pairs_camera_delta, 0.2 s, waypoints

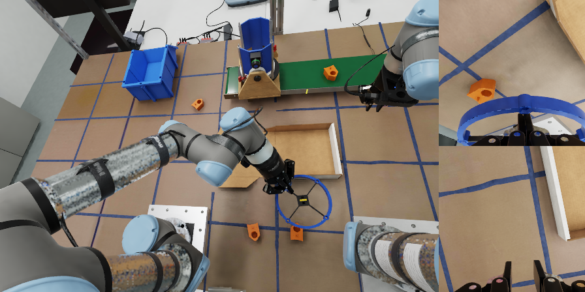R 487 -123 707, 22 41 89, -94 -16 30, 26. L 218 137 700, 57 65 50, 66 -73 19, 3. Camera 859, -22 -41 -89

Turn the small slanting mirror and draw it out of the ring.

R: position x=+0 y=+0 z=+0 grip=-1 | L: position x=-3 y=+80 z=+15 rotation rx=+0.8 ry=+4.7 rz=+7.0 grip=-3
